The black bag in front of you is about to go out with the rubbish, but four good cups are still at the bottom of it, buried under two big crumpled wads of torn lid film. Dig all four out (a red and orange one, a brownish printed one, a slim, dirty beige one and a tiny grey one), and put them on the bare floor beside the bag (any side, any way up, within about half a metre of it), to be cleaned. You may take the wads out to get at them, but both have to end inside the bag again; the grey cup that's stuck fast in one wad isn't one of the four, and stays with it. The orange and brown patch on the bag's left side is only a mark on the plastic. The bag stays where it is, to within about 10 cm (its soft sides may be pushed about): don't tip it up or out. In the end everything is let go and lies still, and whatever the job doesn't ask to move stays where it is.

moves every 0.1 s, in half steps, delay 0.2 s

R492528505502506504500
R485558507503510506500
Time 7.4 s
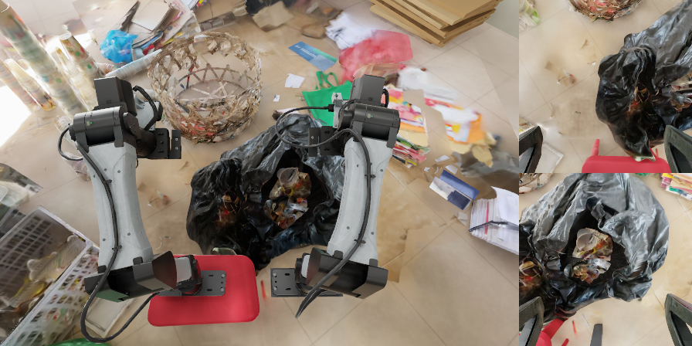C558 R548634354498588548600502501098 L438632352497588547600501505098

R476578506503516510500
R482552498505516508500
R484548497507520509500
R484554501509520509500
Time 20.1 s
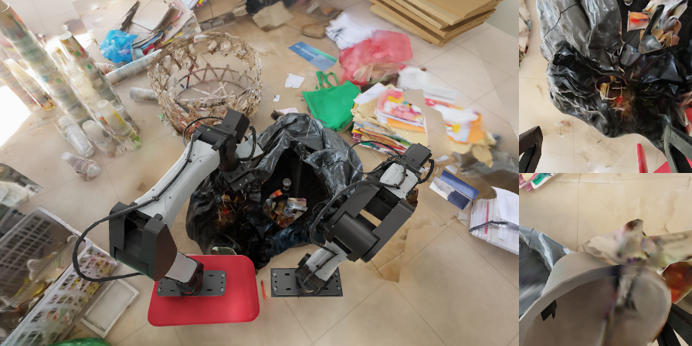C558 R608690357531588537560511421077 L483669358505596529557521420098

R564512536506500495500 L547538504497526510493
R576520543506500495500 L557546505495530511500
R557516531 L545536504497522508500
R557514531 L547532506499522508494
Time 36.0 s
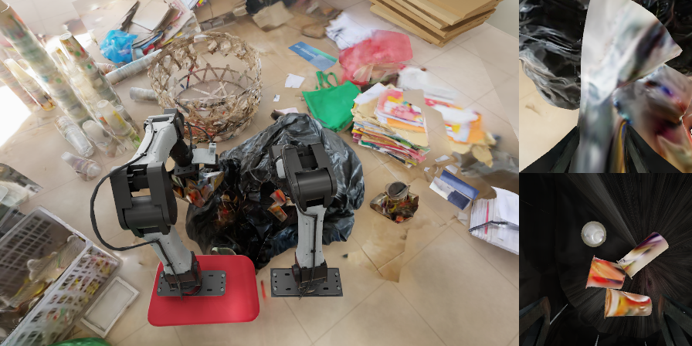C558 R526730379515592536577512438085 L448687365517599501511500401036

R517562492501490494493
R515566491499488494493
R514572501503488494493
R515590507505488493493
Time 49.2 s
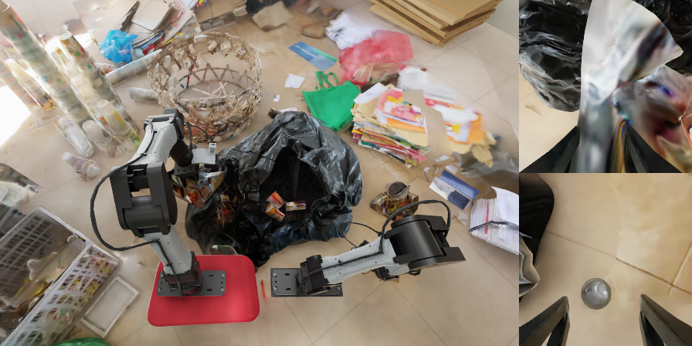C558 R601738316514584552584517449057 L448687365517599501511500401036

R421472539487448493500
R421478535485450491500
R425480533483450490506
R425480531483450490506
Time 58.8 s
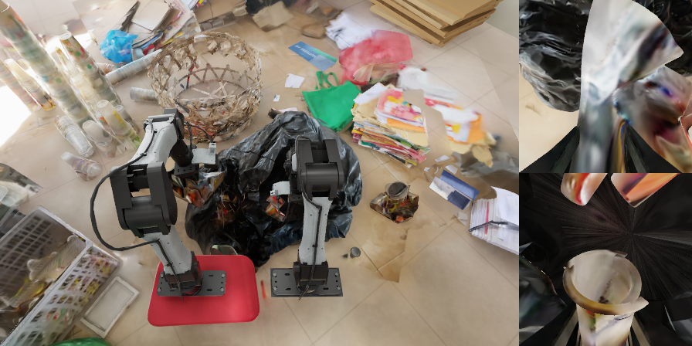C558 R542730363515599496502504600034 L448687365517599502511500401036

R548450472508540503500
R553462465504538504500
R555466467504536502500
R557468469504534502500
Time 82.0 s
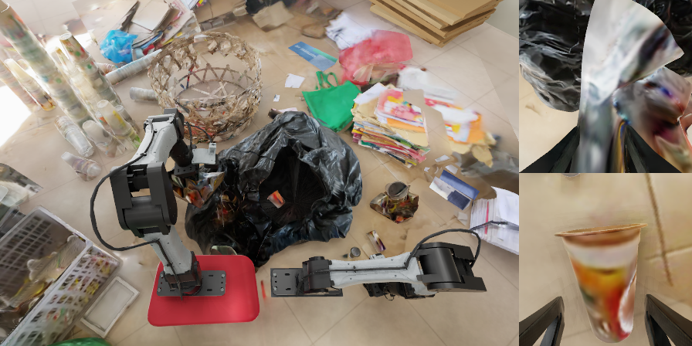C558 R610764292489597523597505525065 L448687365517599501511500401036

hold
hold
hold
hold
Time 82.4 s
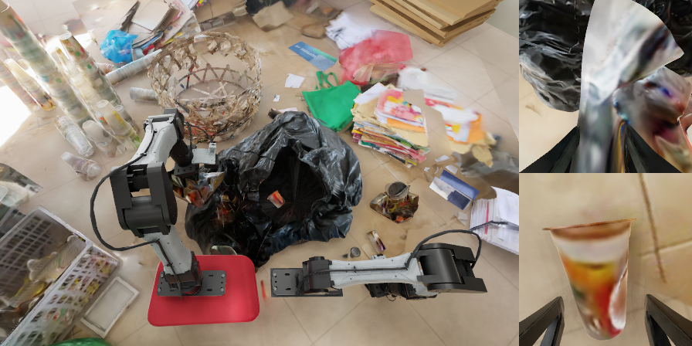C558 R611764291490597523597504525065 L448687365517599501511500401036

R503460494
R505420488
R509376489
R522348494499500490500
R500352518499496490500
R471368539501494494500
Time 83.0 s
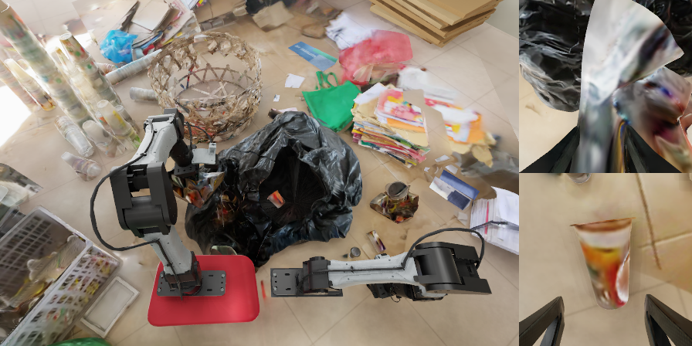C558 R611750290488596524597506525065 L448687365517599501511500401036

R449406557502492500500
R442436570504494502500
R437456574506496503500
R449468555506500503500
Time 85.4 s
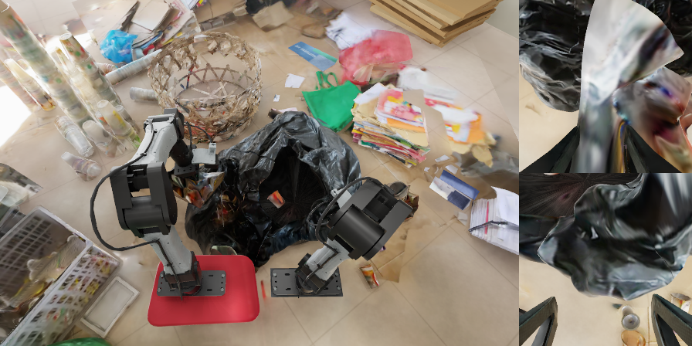C558 R571718338482594529588502548076 L448687365517599501511500401036

R435490532507502507500
R427494535507498505500
R413498540507494507500
R434498524505500508500
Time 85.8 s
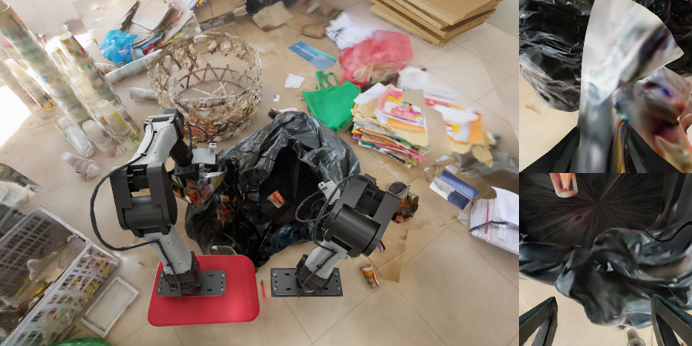C558 R561718346480593531585501552076 L448687365517599501511500401036

R434502522503500508500
R426506523503498508500
R412510530503494510500
R433514512497498508500
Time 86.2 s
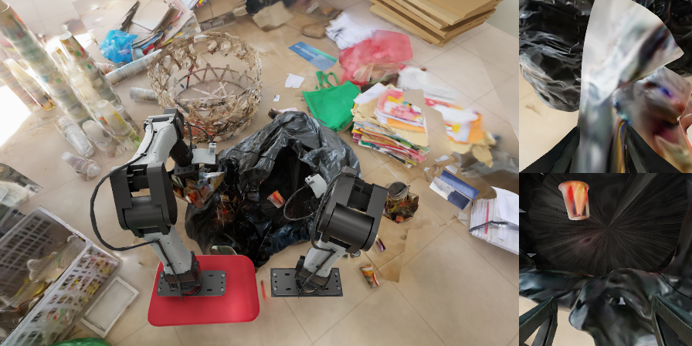C558 R550718354477591535582498558076 L448687365517599501511500401036

R437522510497498508500
R436528520501496508500
R424536525499492508500
R443526511497496506500
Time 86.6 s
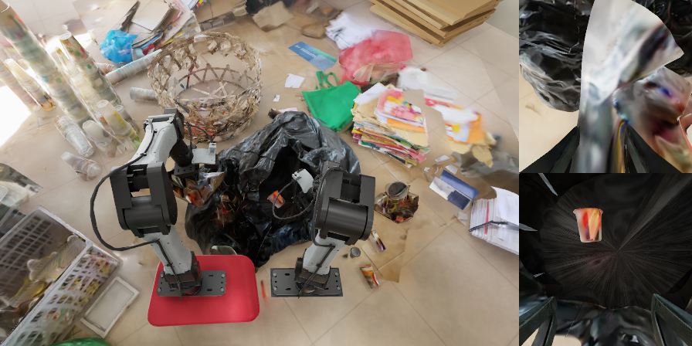C558 R541720359474589536579498562076 L448687365517599501511500401036

R459536518499496506500
R471546531505496506500
R466562527503492508500
R467546517501492508500
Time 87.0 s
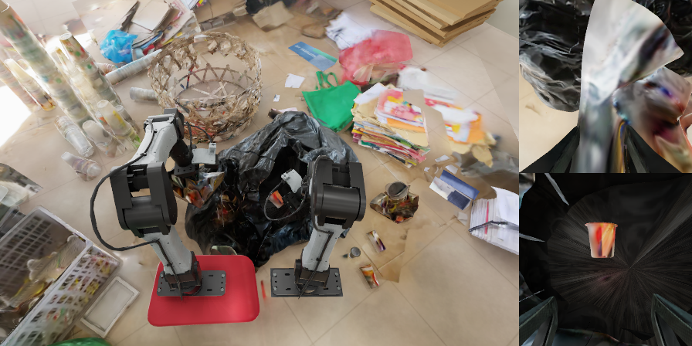C558 R533727362470589535576499566076 L448687365517599501511500401036

R473536517501492508500
R480528520503492508500
R480530518505490506500
R481526512505490506500
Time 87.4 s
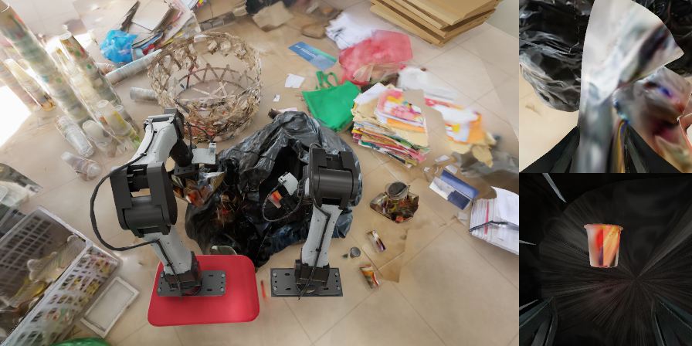C558 R531737365468588534574501568076 L448687365517599501511500401036

R481520510503490506500
R483512510503492506500
R483508512504492504500
R485508511504492504500
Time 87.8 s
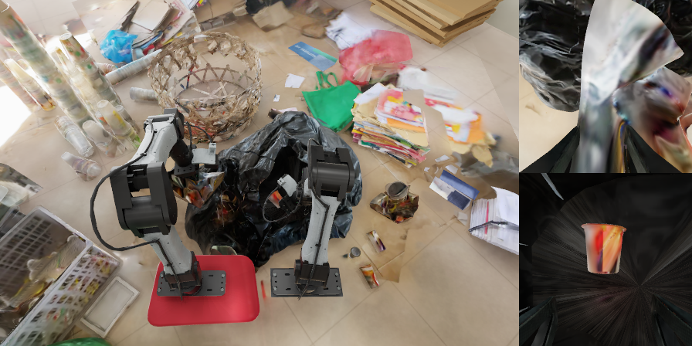C558 R530743366466588533572502570076 L448687365517599501511500401036

R485510509502492504500
R483510510503492506500
R485504509504494504500
R485498507504494504500
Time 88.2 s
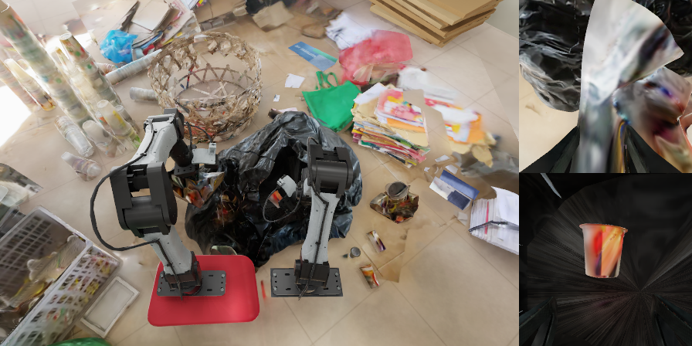C558 R530745367465588533571502571076 L448687365517599501511500401036

R486496503502496504500
R486496503502496504500
R486496503502496504500
R486494503502496504500
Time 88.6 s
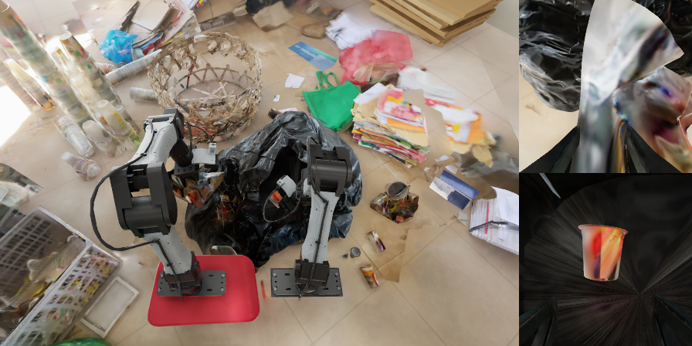C558 R530746368465587533570501571076 L448687365517599501511500401036

R486496503
R490496503
R496496502
hold
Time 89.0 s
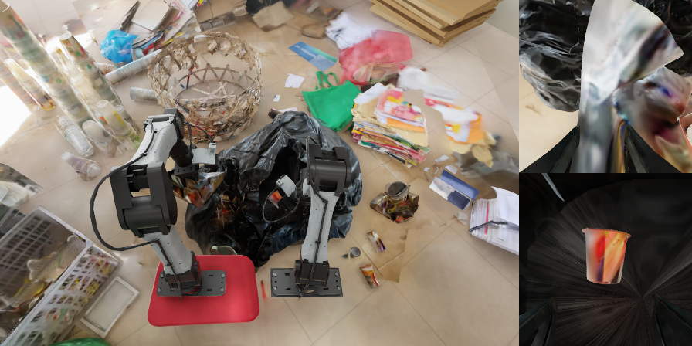C558 R529746368463587533569502572076 L448687365517599501511500401036

hold
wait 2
R491524515500506500500
R482550526500512500500
R482556518496512500500
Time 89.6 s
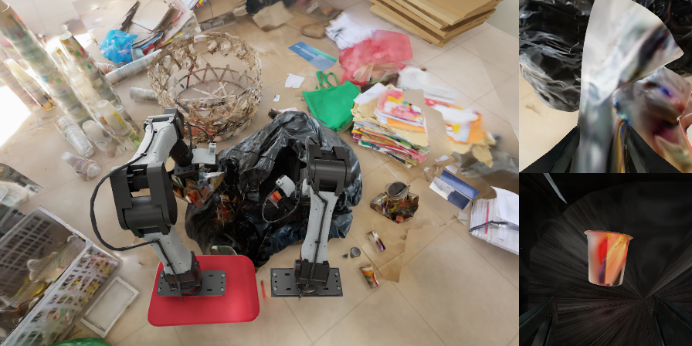C558 R528746369462586534569501573076 L448687365517599501511500401036

R486560503490516499500
R493554509492516499500
R495552514494516497500
R499542506494516497500
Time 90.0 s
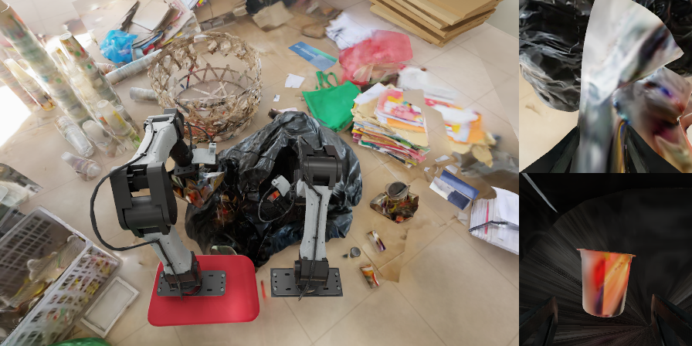C558 R524753373462585536570501572076 L448687365517599501511500401036

R500536502494514497500
R502532502494510497500
R502532502494508497500
R502528500496508496500
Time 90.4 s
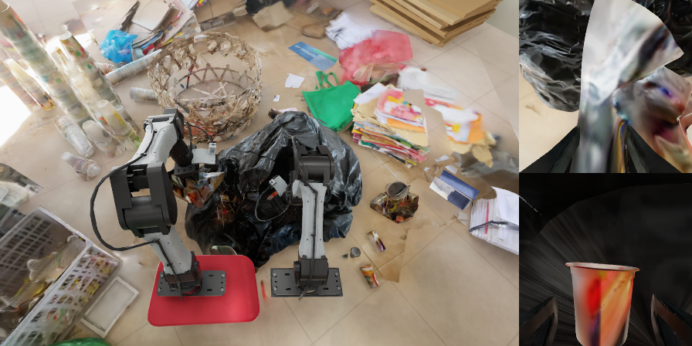C558 R522759376463585537572501569076 L448687365517599501511500401036

R502526498496508496500
R502526498496508496500
R504528498496508496500
R504524498496506496500
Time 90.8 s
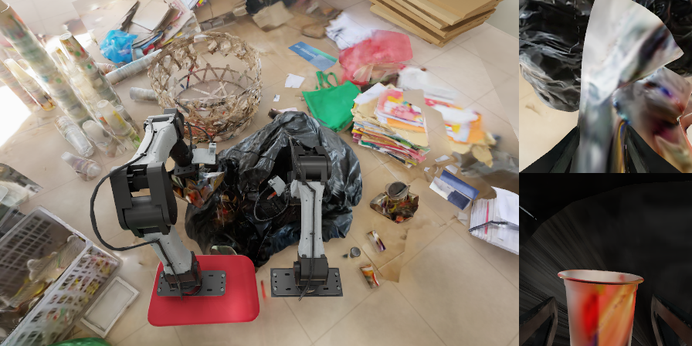C558 R521762377463585537573501569076 L448687365517599501511500401036

R505518493494506497495
R507512493494506497495
R507512491494506497493
R509512487494506497493
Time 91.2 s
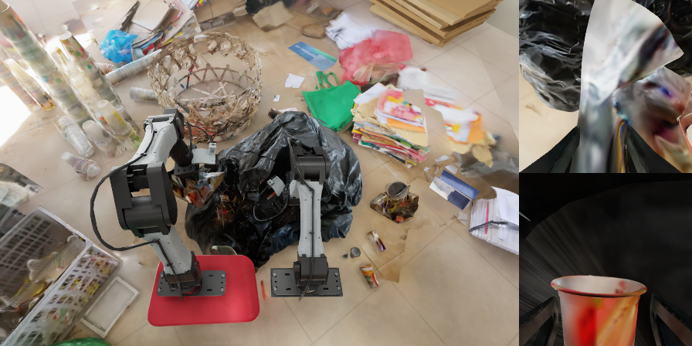C558 R520764378463585538573501569073 L448687365517599501511500401036

R509514487494506497493
R507512487494506497493
R505510488494504499493
R503506492496502498493
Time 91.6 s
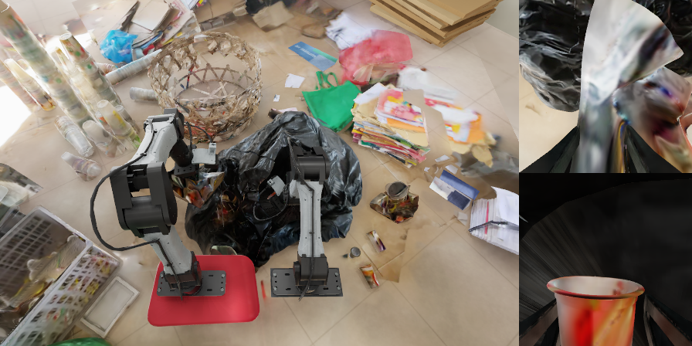C558 R521764378465586538574501568063 L448687365517599501511500401036

R502502496498502500493
R500502496500500500493
R500500498500500500493
R500500498500500500493
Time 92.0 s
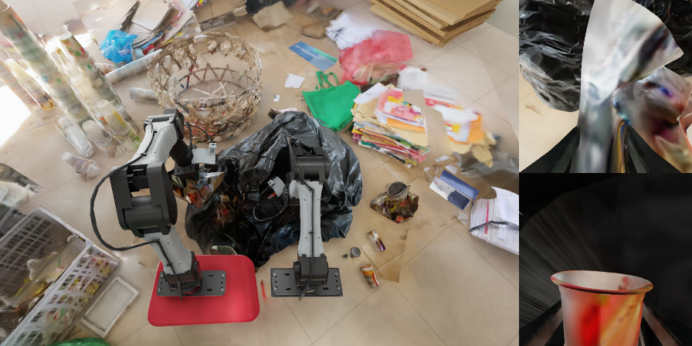C558 R521765377466587537575501566053 L448687365517599501511500401036

R500500498500500500493
R500500498500500500493
R500500498500500500493
R500500496500500500495
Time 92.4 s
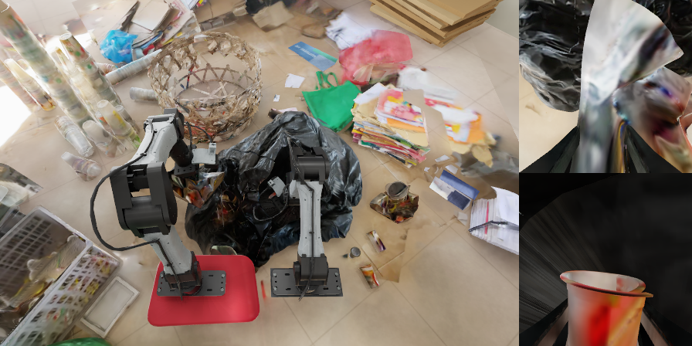C558 R521765377466587537575501566047 L448687365517599501511500401036

R500500496500500500495
R500500496500500500506
hold
hold
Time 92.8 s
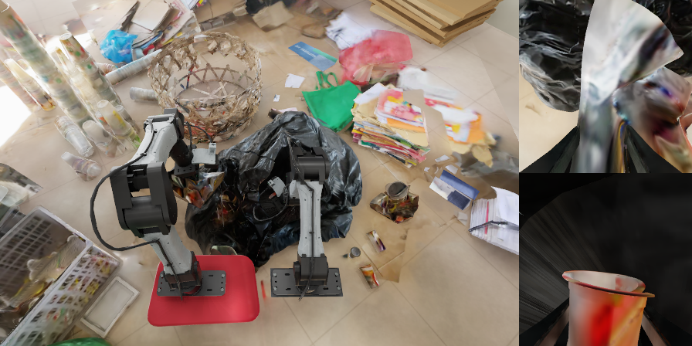C558 R521765377466587537575501566046 L448687365517599501511500401036

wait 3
R509474489
R518448478
R524430482
R527406506510504501500
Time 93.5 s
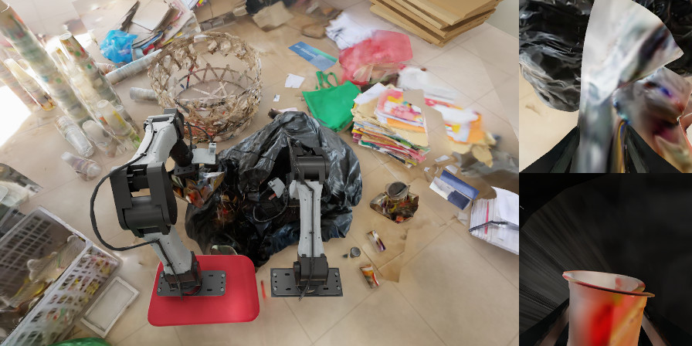C558 R521765374466588534575503566046 L448687365517599501511500401036

R530394517516508503500
R529394507514510505500
R526396502514516505500
R524396500513522507500
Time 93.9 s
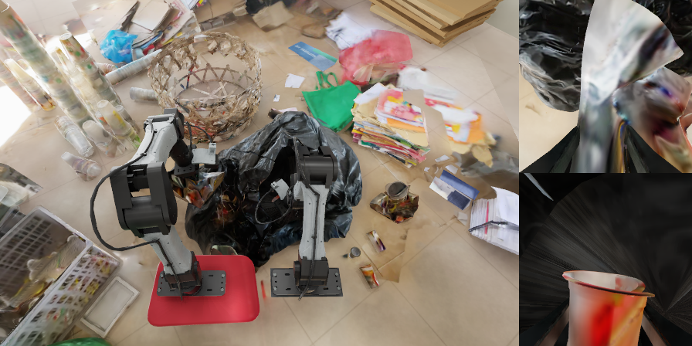C558 R525754368467588535577503564046 L448687365517599501511500401036

R524394502513528509500
R523416508511524507500
R530422503511528505500
R537422493509534505500
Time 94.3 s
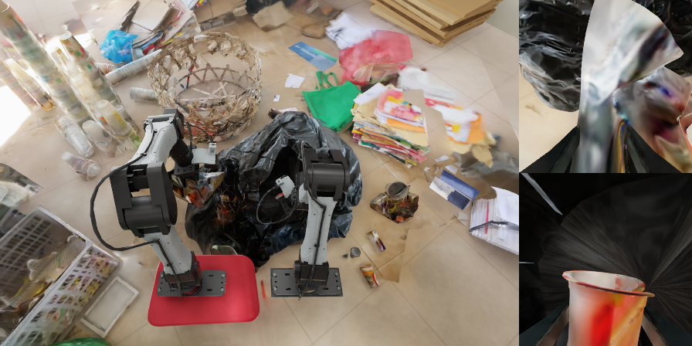C558 R527740365469585542583502556046 L448687365517599501511500401036

R545418490509538505500
R557420491508542503500
R567430484506546501500
R559446487506538499500
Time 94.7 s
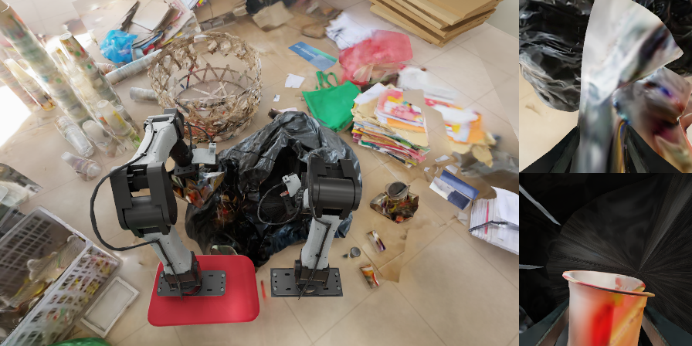C558 R531729361473584548590504543046 L448687365517599501511500401036

R557458489506536499500 L530500501500504498500
R559468485502536498500 L560500500500506498500
R564470480502538498500 L584500500502508496500
R551472491504528498500 L570500498
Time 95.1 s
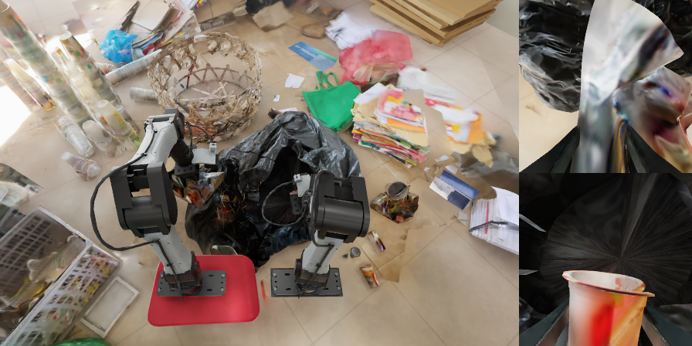C558 R539723357483583552597504525046 L450687365517599501510499401036

R553474489504528496500 L568498496500502496500
R557476483502530496500 L574496495502502496500
R566474478502534496500 L590494498501504494500
R555476487504528496500 L570494496501502494500
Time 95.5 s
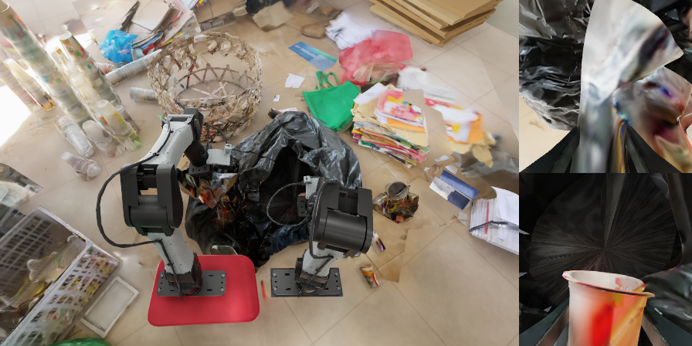C558 R547720353492584553600504508046 L463687365517599500504499400036

R555478487502528496500 L568494498501500494500
R558480481502530496500 L577494503503500494500
R570478477502534496500 L593494504503504494500
R555478485502526496500 L573496503503502494500
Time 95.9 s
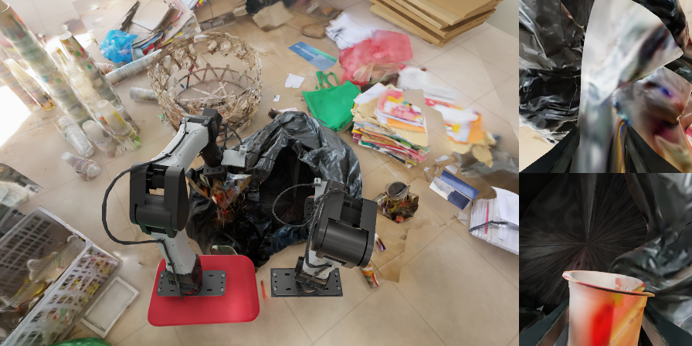C558 R553719350499585552600504495046 L473687365519598500501500400036

R559482485502526496500 L569500512503500494500
R569482486504528496500 L576508515504502496500
R583480482503534494500 L592514516504506496500
R561480490503524494500 L569514510
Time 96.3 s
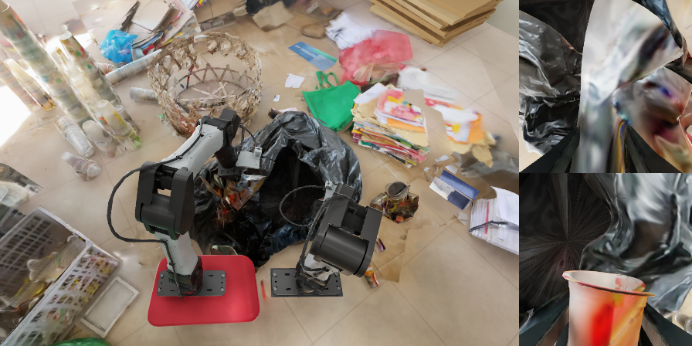C558 R562719345508586550598504478046 L486687365521598502496503400036

R570484496503524494500 L563522512504502498500
R584486496503528494500 L566528518506502497500
R602490495503532494500 L578536517506504499500
R583484504503524494500 L557530513
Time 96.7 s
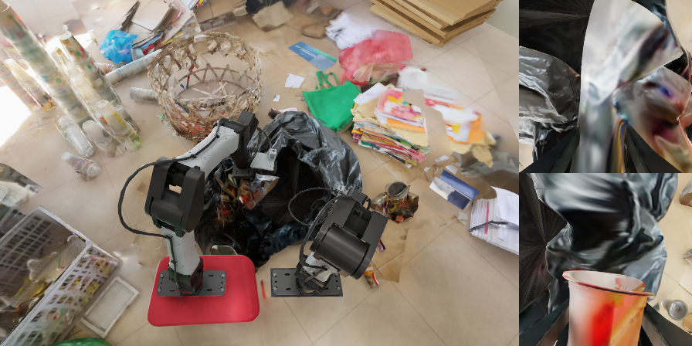C558 R571719341515587547593503464046 L498690366523597504492506400036

R585488510505522493500 L550532518506502501500
R593492512505522493500 L551536525512502501500
R607500506505526493500 L560548525512504503500
R589494508505520491500 L545544512507502505500
